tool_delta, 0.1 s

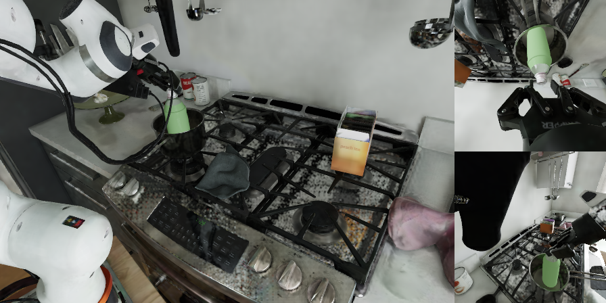R -198 331 838, 36 76 53, -83 0 56, 49. Camera 589, -5 56 82, 100 10 0

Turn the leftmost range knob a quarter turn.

R513504448502512502501
